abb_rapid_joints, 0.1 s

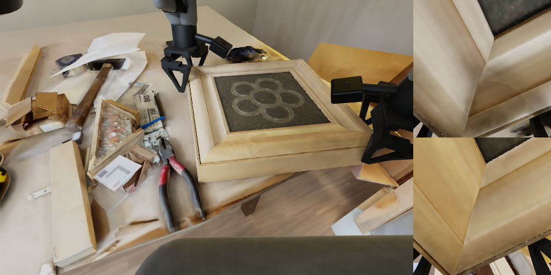R joints -126 78 -111 -126 39 49 -54, 325 -243 30, 12 4 -99, 93 -36 10, 90. L joints -102 22 -95 -61 30 3 -80, 545 105 26, -12 -2 -99, -93 35 10, 89. Torso joints 496. Base. Camera 65 60 311, 69 0 -72, -1 -100 0
T_ROB_R: MoveAbsJ [-125.9,78.4,-110.8,-126.2,39.2,48.7,-53.8], vmax, fine, tool0;
T_ROB_R: g_MoveTo 90.0;
T_ROB_L: MoveAbsJ [-101.8,22.0,-94.7,-60.7,30.0,3.1,-80.1], vmax, fine, tool0;
T_ROB_L: g_MoveTo 89.4;
Set_torso [495.5];
Set_base [0.0,0.0,0.0];

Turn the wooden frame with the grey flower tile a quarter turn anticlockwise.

T_ROB_R: MoveAbsJ [-125.7,78.4,-110.8,-126.2,39.2,48.8,-53.8], vmax, fine, tool0;
T_ROB_R: g_MoveTo 89.5;
T_ROB_L: MoveAbsJ [-101.9,22.2,-94.5,-60.7,29.9,3.0,-80.0], vmax, fine, tool0;
T_ROB_L: g_MoveTo 88.9;
Set_torso [494.0];
